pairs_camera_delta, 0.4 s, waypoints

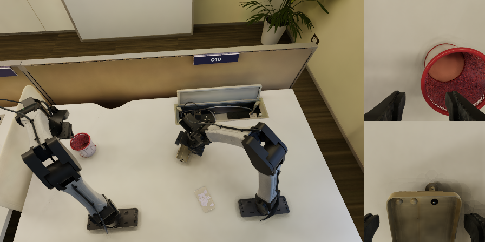R 19 125 1023, -33 39 86, 87 47 12, 73. L -507 68 945, 1 36 93, 100 -7 2, 35. Camera 969, -1 -53 -84

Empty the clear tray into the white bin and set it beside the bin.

R: position x=+0 y=+2 z=+2 rotation rx=-0.3 ry=-0.4 rz=-0.4 grip=-1 | L: position x=+0 y=+0 z=+0 rotation rx=-0.1 ry=+0.0 rz=+0.2 grip=+1
